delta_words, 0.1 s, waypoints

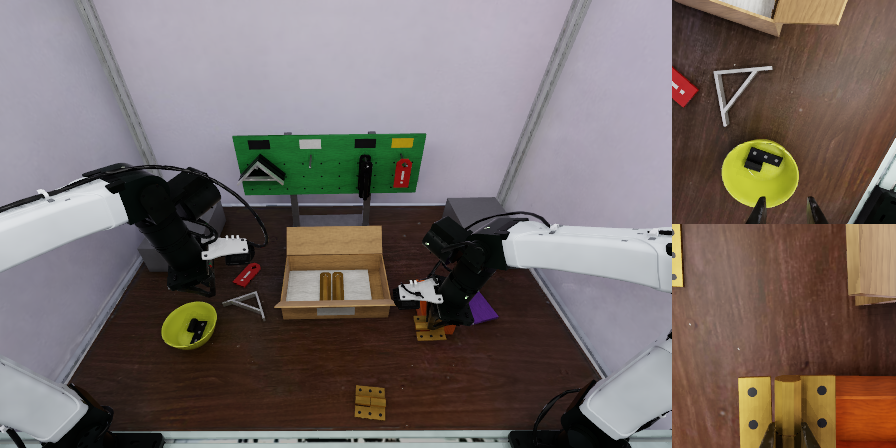R 202 575 378, -26 97 -1, 6 2 100, 15. L -243 475 389, 16 98 8, 33 2 -94, 24. Camera 664, 0 63 77, 100 0 0

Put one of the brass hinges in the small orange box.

R right 11 up 13 away 30 tipaway 1 ccw 1 tipleft 3 close 15 L right 0 tipaway 0
